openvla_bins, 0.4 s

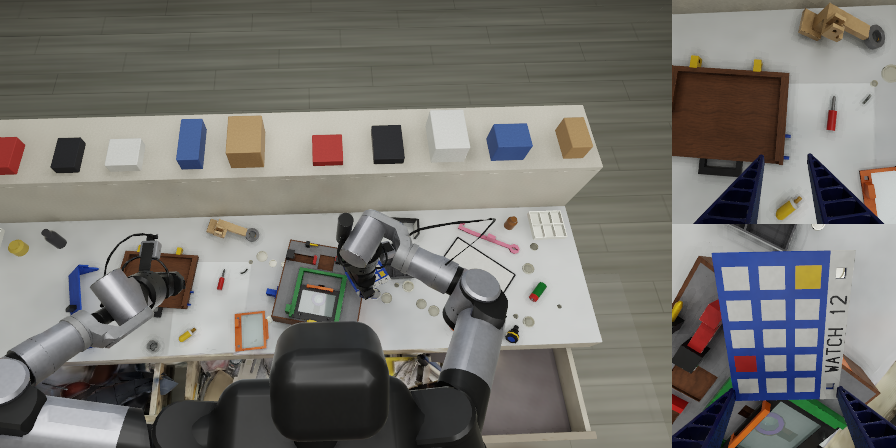R 51 160 1271, 0 42 91, 48 79 -37, 80. L -428 140 1197, -2 -10 99, 100 -2 2, 37. Camera 1341, 1 -42 -91

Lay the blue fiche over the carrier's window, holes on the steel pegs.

84 140 122 127 152 178 95 128 128 128 128 128 128 90
